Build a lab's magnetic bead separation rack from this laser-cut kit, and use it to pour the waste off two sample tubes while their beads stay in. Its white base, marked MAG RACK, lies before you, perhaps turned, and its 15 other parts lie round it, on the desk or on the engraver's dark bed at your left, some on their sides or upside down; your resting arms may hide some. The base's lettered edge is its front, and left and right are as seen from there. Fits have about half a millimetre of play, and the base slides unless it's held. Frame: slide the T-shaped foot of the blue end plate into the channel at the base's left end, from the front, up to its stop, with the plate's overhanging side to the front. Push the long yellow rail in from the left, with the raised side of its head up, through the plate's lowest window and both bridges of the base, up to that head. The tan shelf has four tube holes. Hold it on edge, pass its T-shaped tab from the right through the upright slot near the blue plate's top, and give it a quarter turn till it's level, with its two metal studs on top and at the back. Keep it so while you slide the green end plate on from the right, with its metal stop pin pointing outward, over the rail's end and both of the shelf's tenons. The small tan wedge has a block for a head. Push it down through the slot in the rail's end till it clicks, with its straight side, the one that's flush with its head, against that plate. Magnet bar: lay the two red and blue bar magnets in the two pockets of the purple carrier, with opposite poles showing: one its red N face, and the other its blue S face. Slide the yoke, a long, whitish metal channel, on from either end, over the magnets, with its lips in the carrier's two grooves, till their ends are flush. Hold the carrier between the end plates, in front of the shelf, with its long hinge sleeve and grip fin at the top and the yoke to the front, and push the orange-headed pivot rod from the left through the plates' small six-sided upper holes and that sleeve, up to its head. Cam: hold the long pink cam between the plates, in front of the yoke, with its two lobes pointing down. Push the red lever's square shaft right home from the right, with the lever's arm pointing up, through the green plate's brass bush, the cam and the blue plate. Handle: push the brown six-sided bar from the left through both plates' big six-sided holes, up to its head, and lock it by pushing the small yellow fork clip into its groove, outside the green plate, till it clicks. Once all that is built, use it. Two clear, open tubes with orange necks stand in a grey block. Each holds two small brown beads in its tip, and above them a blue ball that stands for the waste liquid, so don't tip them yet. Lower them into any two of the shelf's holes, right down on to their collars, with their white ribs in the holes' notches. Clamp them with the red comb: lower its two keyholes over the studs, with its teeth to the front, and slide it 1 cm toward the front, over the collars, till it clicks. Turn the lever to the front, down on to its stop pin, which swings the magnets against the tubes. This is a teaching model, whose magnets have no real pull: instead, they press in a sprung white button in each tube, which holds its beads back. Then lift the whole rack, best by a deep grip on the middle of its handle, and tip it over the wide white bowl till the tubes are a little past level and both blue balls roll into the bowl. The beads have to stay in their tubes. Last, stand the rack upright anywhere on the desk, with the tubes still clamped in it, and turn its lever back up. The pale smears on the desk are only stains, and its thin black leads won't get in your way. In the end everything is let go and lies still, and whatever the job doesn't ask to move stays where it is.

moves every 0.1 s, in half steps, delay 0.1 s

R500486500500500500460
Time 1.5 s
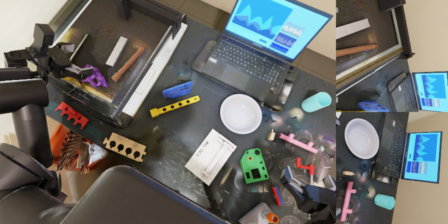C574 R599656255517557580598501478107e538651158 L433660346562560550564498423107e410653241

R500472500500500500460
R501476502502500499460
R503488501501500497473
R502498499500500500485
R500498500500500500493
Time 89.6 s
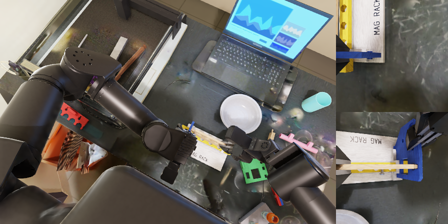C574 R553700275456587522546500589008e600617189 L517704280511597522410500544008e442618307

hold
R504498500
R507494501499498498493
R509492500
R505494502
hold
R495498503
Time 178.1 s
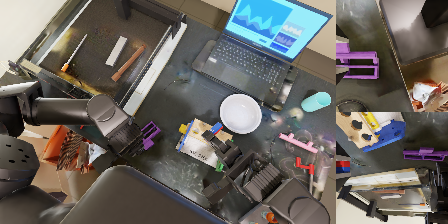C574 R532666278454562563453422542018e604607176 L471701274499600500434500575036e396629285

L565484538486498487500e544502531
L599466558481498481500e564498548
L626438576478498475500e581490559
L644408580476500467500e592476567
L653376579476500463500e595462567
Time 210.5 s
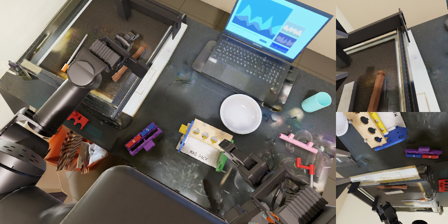C574 R541647268456563563452424544034e605589161 L463678380521566573448570451051e404644268

L401492578489430458500e546506527
L402508559486430457500e547504529
L411522538482434458500e547502529
L421534522478436459500e545498530
L437542504478440459500e545496528
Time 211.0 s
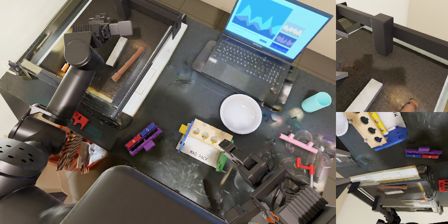C574 R541647268456563563452424544034e605589161 L438681395500572569516568429051e415645275

L454550490478444462500e544496527
L468556478474446464500e541494526
L486554469472452465500e541492526
L500550462474456468500e536492521
L511550458475460470500e533492519
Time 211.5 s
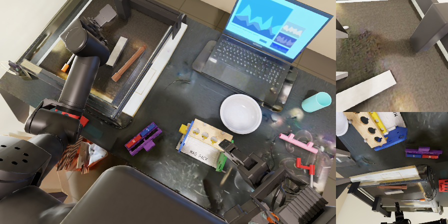C574 R541647268456563563452424544034e605589161 L428694390496586551564541436051e424644281

L519544458476466472500e532492517
L524536460478470475500e529490516
L529530462480474479500e525490516
L528522467482480483500e521492514
L523516474485484485500e517492511
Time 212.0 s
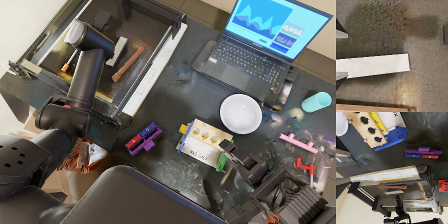C574 R541647268456563563452424544034e605589161 L433706377506595530589509455051e431642285

L520510482490488490500e514494509
L514506488494494494500e507496505
L505502497e504498503
hold
hold
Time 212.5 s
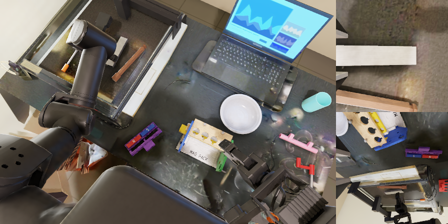C574 R541647268456563563452424544034e605589161 L436708374510597524592500461051e434642286

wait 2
L503504501
L504510503
L501512502
L501512502
L502512504
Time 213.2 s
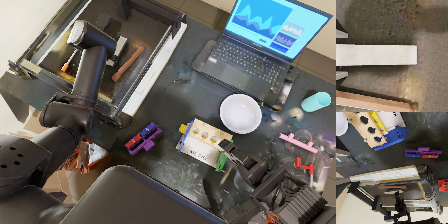C574 R541647268456563563452424544034e605589161 L436710374510597524592500461051e435641286

L504510503
L504508503
L501508502
L501508502
L502508504
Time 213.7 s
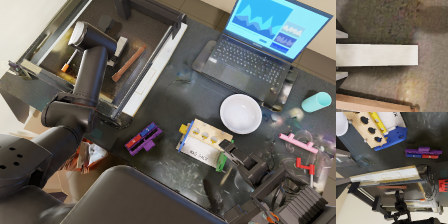C574 R541647268456563563452424544034e605589161 L436713375510597524592500461051e436641287

L502508504
L502508504
L501510502
L503506501
L503506501
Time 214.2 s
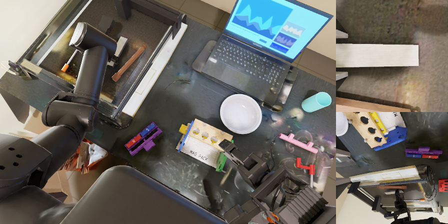C574 R541647268456563563452424544034e605589161 L437715375510597524592500461051e436640288

L502506504
L501506502
L501502502500500500460
L500500500500500500460
L500500500500500500460
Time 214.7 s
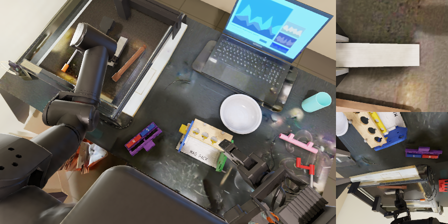C574 R541647268456563563452424544034e605589161 L437716375510597524592500461040e437640288

L500500500500500500465
L500500500500500500465
L500500500500500500465
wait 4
R500460500500500500491 L500470500
R500420500500500500491 L500440500
R501438506503502501493 L497450506
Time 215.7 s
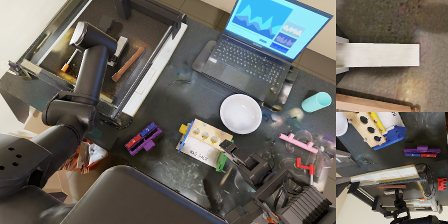C574 R541643267456564563453424545029e605588160 L437712375511597523592499461035e436640288

R503478505501504502500 L496476505
R500498500 L496490497
R499498498497504504500 L497490499
R499498498497504504500 L497490499
R499500498497502504500 L497490499
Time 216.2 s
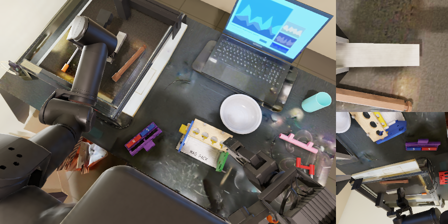C574 R541637268456563564456423546025e605585159 L437706375511597524592499461035e434640288

R498502501497504504500 L497490499
R500502500497504504500 L497492499
R496502497496502505500 L497490499
R497502499497502504500 L497490499
R500500500497504504500 L497490499
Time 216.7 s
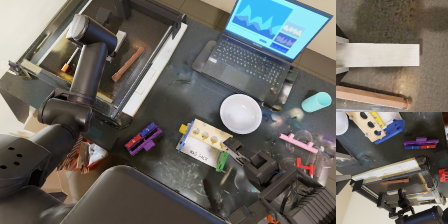C574 R541637268456563564460423549025e605585159 L437704375511597524592499461035e434640288

R499500498497504504500 L497490499e509500500
R496502497497502504500 L497492499e511500499
R497502499490512512500 L504498500
R499502498484520522500
R496502497484522525500
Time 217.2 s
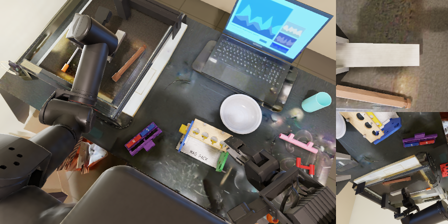C574 R542637268457563564467423554025e605585158 L437703375510597524592500461035e434640288

R499502498484524522500
R496502497484522522500
R496502497484522525500
R497500499484522525500
R499500498484522522500
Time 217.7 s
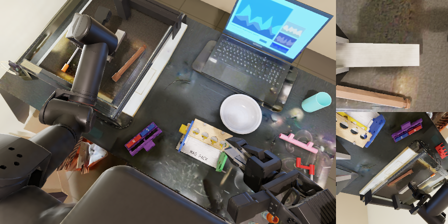C574 R541637268456563563501430571025e604585158 L437702375510597524592500461035e435640288

R499498498486522521500 Le513500500
R498498501484522522500 Le513500500
R498498501484522522500 L506502499
R498496501487522523500
R498496501487522523500
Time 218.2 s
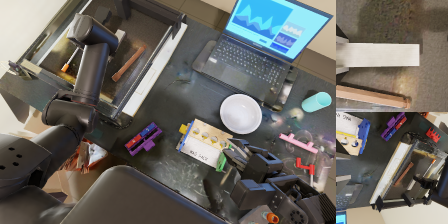C574 R541638268456564563528443577025e605585158 L437702375510597524592500461035e436640288

R501498502484522522500
R499496503484522522500
R499496503486522521500
R499496503486522521500
R501496502484524522500
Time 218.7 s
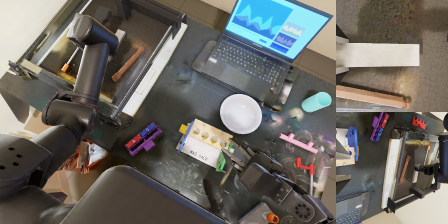C574 R541637267456564563557465575025e605585159 L437702375510597524592500461035e436640288

R503496505484524522500
R503498505486522521500
R502498504487522523500
R504498503485524524500
R504500503490514512500
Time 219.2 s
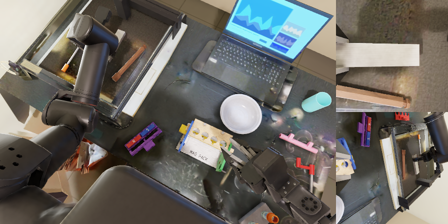C574 R540637267455563563575488565025e605585161 L437702375510597524592500461035e436640288

R504500503
hold
hold
hold
R491504505499500507500e501506506
R467514511496502522500e503524519
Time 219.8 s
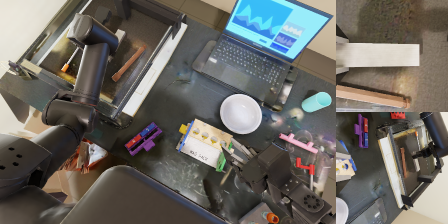C574 R541637268456563564579495561025e606586162 L437702375510597524592500461035e436640288

R433532515487506543500e505550536
R408548519479514563500e500578547
R395562524472522576500e490604549
R393582521462530581500e471624543
R393602516453538582500e450636529
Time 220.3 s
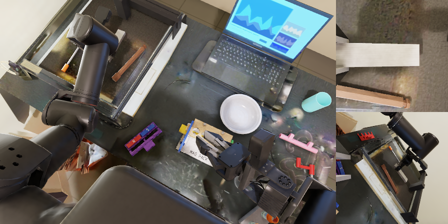C574 R522645275437545564578543547025e604603170 L437702375510597524592500461035e436640288

R398624504444544577500e430638512
R400638487439546569500e413628494
R403642468438544558500e406610482
R408628454441536547500e411586473
R423602453453526534500e425562474
